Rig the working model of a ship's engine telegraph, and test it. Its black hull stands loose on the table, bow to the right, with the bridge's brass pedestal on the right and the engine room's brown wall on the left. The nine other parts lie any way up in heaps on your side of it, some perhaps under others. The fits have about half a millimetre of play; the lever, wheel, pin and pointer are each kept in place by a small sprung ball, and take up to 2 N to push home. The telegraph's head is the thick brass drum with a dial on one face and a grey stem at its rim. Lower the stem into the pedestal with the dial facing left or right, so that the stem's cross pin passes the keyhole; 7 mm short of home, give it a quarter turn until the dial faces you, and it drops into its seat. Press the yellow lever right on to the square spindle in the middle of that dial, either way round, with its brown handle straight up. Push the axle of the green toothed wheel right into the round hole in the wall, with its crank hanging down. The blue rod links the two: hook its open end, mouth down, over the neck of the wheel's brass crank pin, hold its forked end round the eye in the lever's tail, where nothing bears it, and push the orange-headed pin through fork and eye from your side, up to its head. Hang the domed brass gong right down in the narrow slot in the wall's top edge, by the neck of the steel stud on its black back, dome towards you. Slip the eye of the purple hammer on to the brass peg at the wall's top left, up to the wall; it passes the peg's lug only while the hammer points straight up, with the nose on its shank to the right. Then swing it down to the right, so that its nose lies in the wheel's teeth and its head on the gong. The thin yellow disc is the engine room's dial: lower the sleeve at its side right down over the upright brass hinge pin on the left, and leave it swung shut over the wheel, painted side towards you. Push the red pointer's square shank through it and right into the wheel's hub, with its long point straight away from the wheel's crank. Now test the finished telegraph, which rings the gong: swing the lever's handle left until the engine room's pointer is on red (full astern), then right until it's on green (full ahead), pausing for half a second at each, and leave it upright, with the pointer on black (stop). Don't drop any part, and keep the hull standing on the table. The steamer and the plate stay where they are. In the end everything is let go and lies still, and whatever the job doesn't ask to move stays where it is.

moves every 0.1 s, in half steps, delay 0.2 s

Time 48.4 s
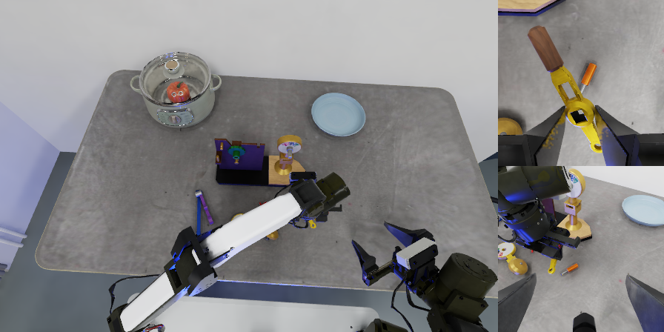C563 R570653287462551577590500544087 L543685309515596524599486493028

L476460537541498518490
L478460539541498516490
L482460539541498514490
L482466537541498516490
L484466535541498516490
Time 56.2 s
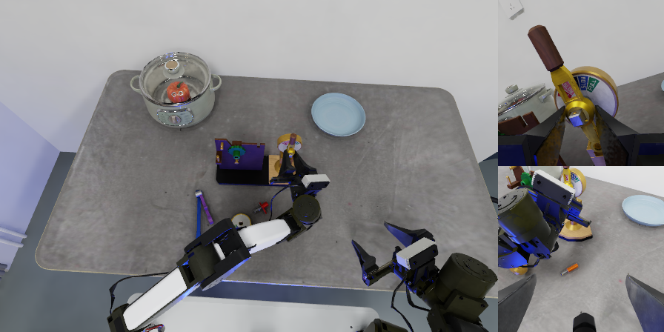C563 R570653287462551577590500544087 L531666346479492597588541522028

L496502508
L496502508
L496502508
L496502508
R492504502501486490475 L496502508498500500514
R484506505505474482475 L498502506500500500509
R476510505505466478486 L496502506500500500506
R474512503507464476500 L500498496
R472514503507464476500 L505500474
R472516503507464476500 L510502451
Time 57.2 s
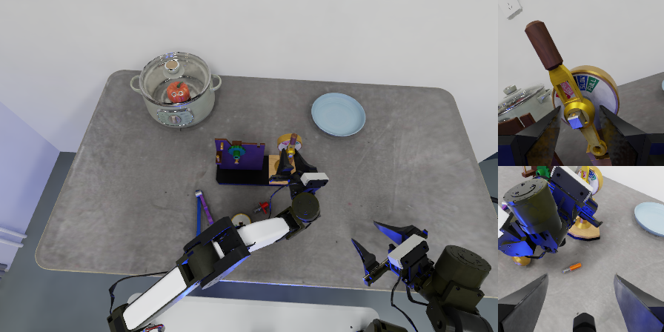C563 R566655288455554571580488560063 L531666348480492598588542522036

R474516505505464474500 L489496444496512498500
R476516507507466474500 L469488449490526495500
R474520505507466474500 L453476474489534489540
R474520505507466476500 L451482490487536487540
R474518507507466476500 L452488496487538489538
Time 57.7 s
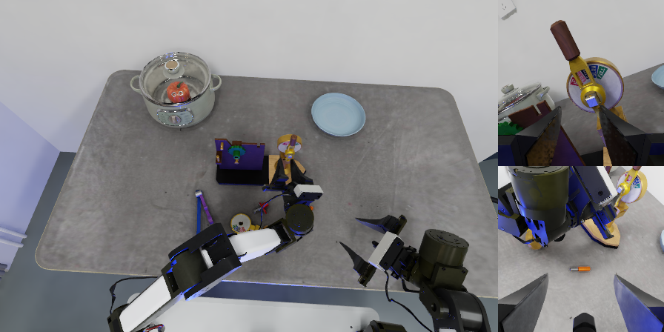C563 R558659289446561557552471580063 L524664339495498600591541505060

R474518507507466474500 L452486496488538491518
R474520507507466474500 L454484494488540491507
R474520507507466476500 L454484494486540491500
R474522505507466476500 L454484492486540491500
R474522505507466476500 L454484492486540491500
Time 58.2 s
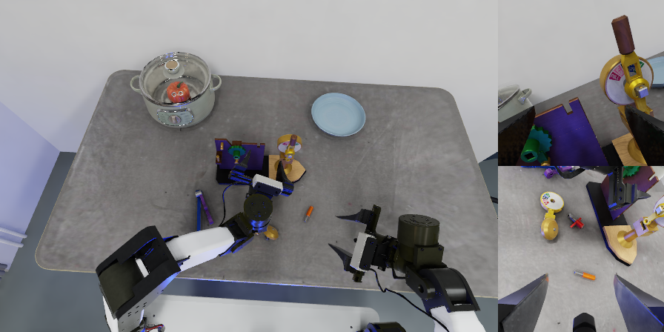C563 R551664290444570544520459589063 L510660339525509596591533473088

R474522507507466474500 L455484490488540491500
R472522507507466474500 L455486490488540493500
R472524505505466474500 L455484488488542493500
R472524505505466476500 L455484488486542493500
R474526503505466476500 L455484488486542493500
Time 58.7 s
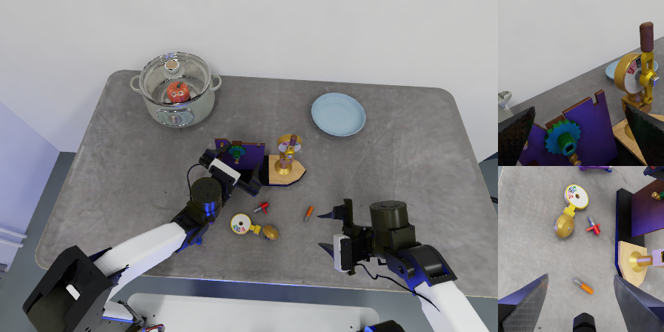C563 R543669292447578533486454588063 L496656339554516583580522444088

R474526503505466476500 L455486486486542493500
R472526503505466474500 L455484486488542493500
R472528503505466474500 L455476486490542493500
R472528503503466474500 L455476486490542493500
R472528503503466474500 L455478486490542493500
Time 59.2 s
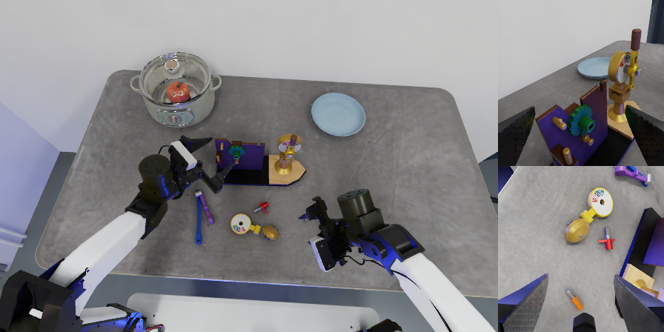C563 R536674293454586524457455578063 L483653339575520563562508422088

R472528503505466474500 L457482486490540493500
R474530503505464474500 L459482486492538494500
R474532503503464474500 L481488487496526496500
R472532503503466474500 L499496488500512500500
R474536503503470478500 L508498492
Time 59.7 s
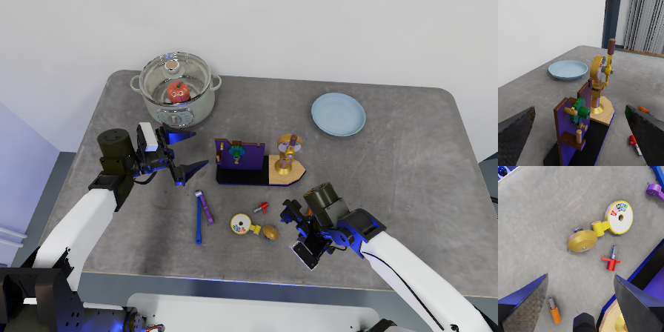C563 R527681295467593516426464557063 L472649338591519538539496408088

R480538503501478482500 L506494498
R484534503501482486500 L506492498
R486528503501486488500 L506494498
R492524502500492492500 L504494498
R496524502
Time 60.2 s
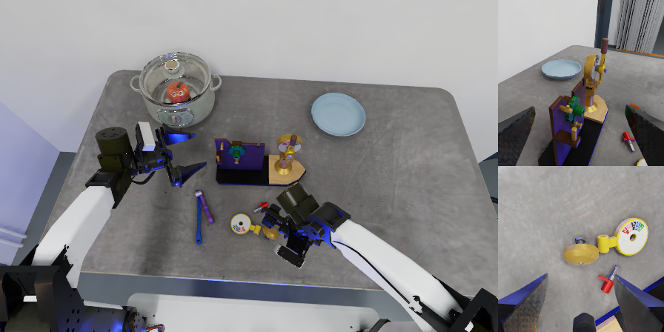C563 R522688296475596513414472543063 L473649337591520537538497407088

R498522500
R500522498
R502522496
R502524496
R502520496
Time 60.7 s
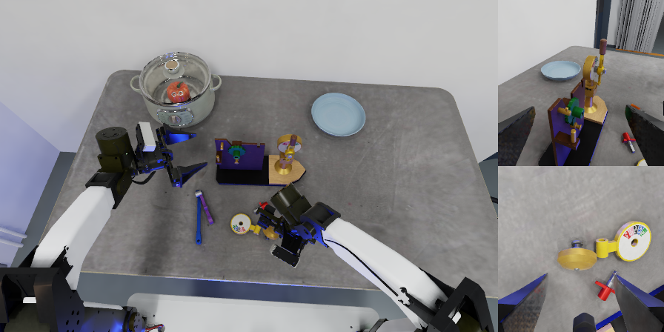C563 R521691297476596514414472542063 L473648337591520537538498407088

R504514496
R504510496
R506510496
R506508494
R506506496
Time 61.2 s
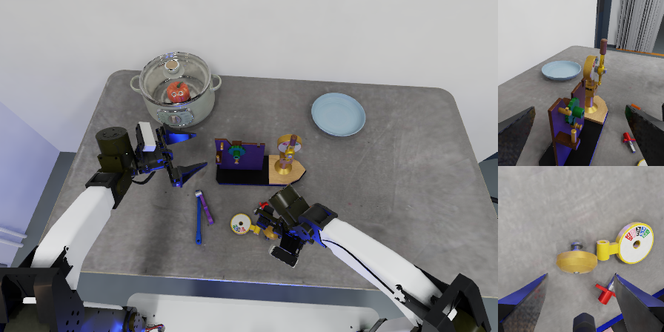C563 R520693297476596514414472542063 L473648337591520537538498407088

R504504496
R502504498
hold
hold
hold
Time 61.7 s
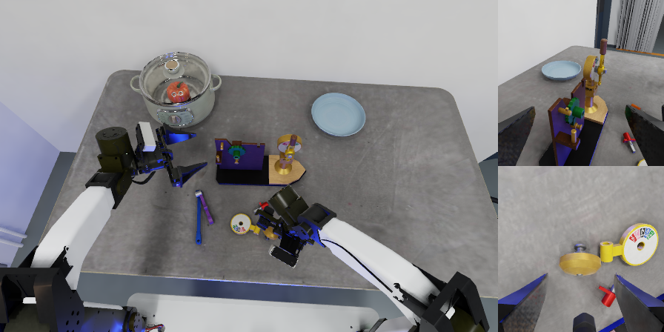C563 R521693296477596513414474543063 L473648337591520537538498407088

hold
R498514500
R494528502
R490532505
R486530507
R488522507
R490518506
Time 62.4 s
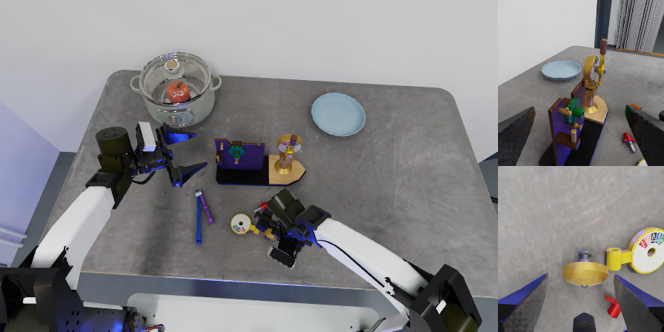C563 R520700296478597512413475543063 L473648337591520537538498407088

R492512506
R494510504
R496504502
hold
R498500502500500502460
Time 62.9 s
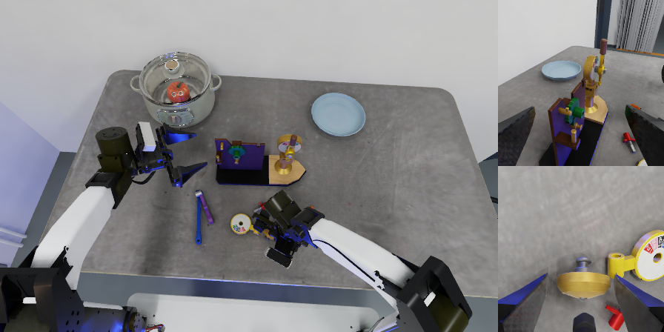C563 R519703297477597512413474543063 L473648337591520537538498407088

R498500502500500502460
R498500502500500502460
R498500502500500502460
R498500500500500502460
hold
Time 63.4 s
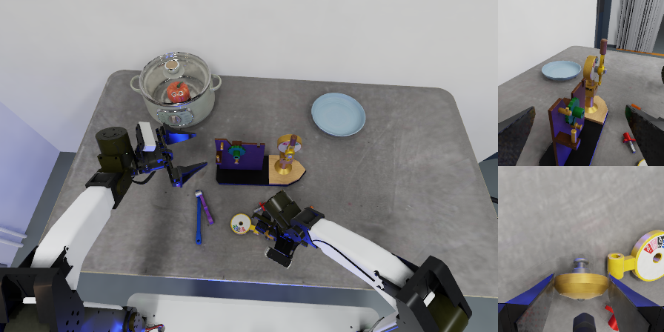C563 R519703297477596512414474543050 L473648337591520537538498407088

hold
R500496498
R500492498
R500482498
R500474500
R496460502
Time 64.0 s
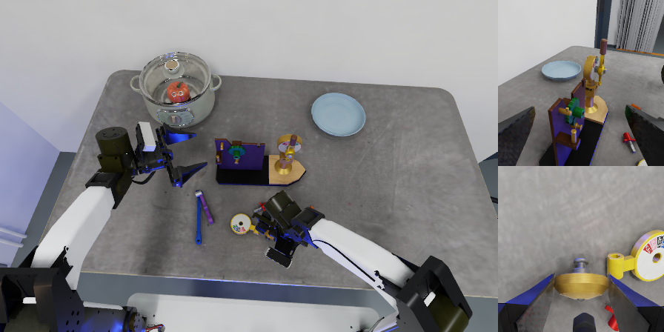C563 R519701297477597512414474543050 L473648337591520537538498407088

R498454502
R498448500
R498446498
R500452498
R500460498
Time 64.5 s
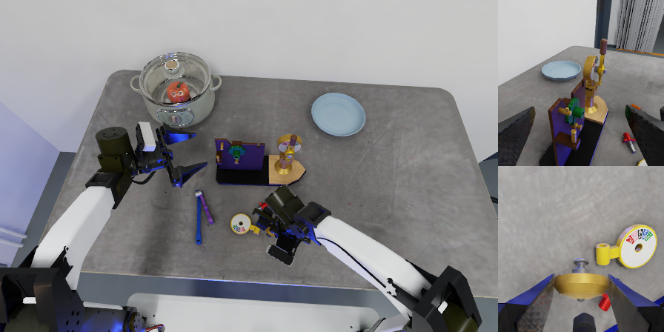C563 R519691297476596512414473543050 L473648337591520537538498407088

R500476498
R498486498
R498492498
R496492500
R496492502
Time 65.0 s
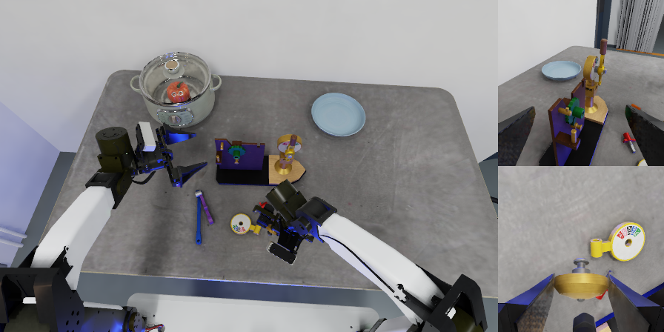C563 R519688297477597511414474543050 L473648337591520537538498407088

R496492502
R498494500
hold
hold
hold
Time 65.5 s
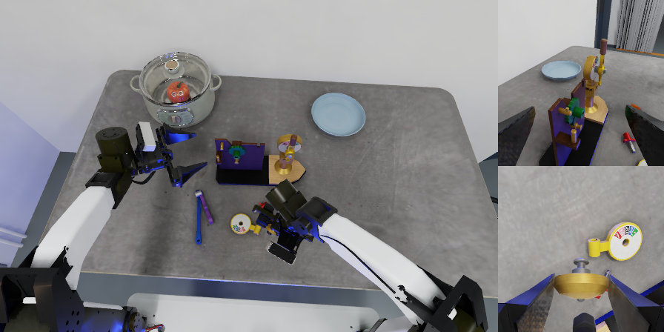C563 R519687297476596512414473543050 L473648337591520537538498407088

hold
R497490512502514506490
R491480522503528512490
R488472531505538516490
R488472533505542516490
R490474533505542516490
R490474535505542518490
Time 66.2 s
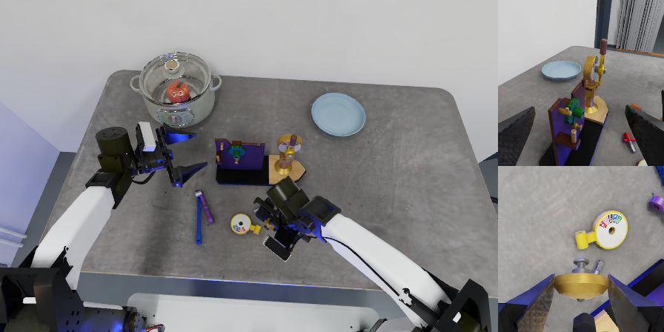C563 R516682301471594520429465561050 L473648337591520537538498407088

R490472537505542518490
R490470539507542518490
R492472536507542516490
R492472536507542516490
R490472535507542518490
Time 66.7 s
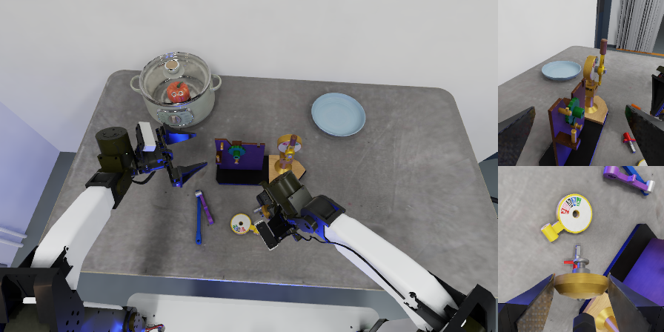C563 R514677308469589532456456578050 L473648337591520537538498407088

R490472537507542518490
R490472537507542518490
R490474539507544518490
R492478536507544518490
R492476538507542518490
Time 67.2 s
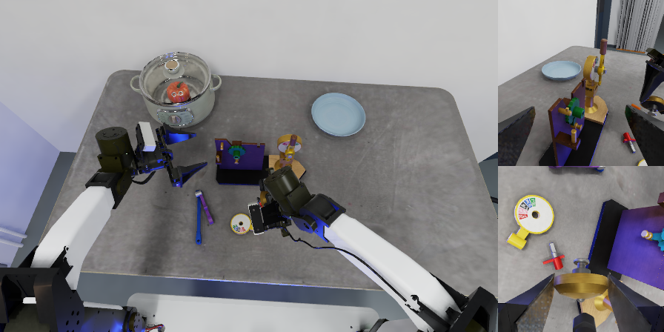C563 R512671315470585544485450586050 L473648337591520537538498407088

R492476538507542518490
R494476538507544520490
R494478538507544520490
R496478538509544518490
R496478538509542518490
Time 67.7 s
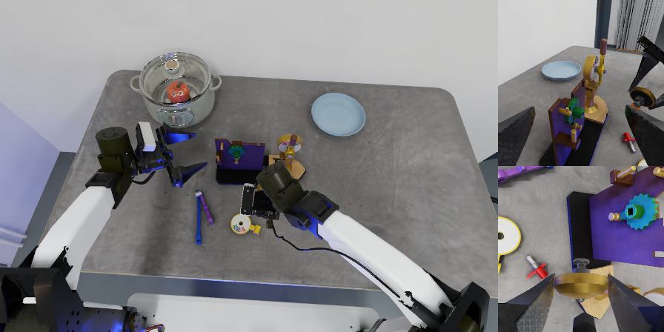C563 R510667322475580555519449584050 L473648337591520537538498407088

R496478538509542518490
R498478540509544518490
R500480538507544518490
R502482538507544518490
R502484536507544516490
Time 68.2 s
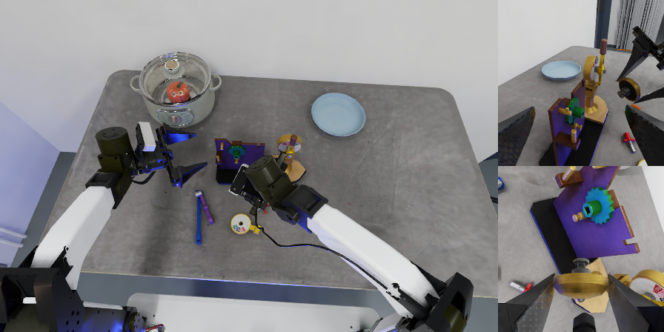C563 R509663329484575564551450570050 L473648337591520537538498407088

R502484536507544516490
R504486536507544516490
R506486536509544516490
R508488534507544516490
R508486534507544516490
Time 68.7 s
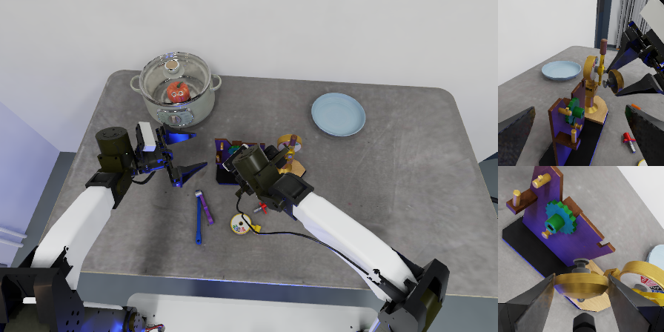C563 R509660337497572569576457549050 L473648337591520537538498407088

R508488536507546516490
R510490536509546514490
R510492534507544514490
R512496531507544512490
R512500529507540512490
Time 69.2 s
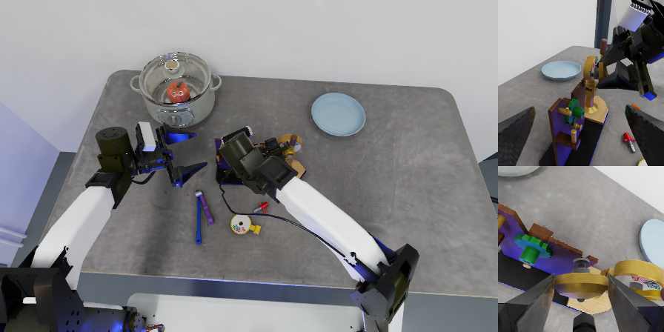C563 R508657345511571570593469517050 L473648337591520537538498407088

R515504523506530506490
R515508515506520502490
R511510511506514500490
R509512512504510498490
R509514512504508498490
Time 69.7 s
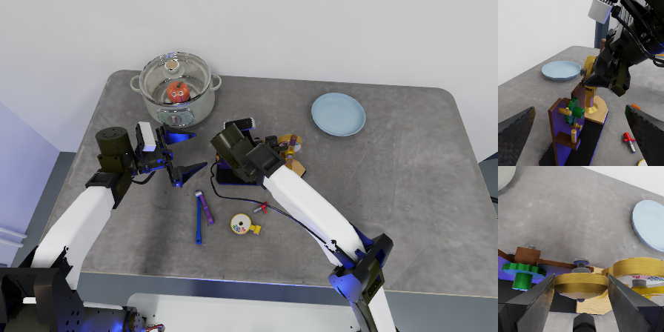C563 R509658347518571568597474501050 L473648337591520537538498407088

R509514512506508498490
R509508512506508498490
R509500512506506498490
R509498512506506496490
R509498512506504496490
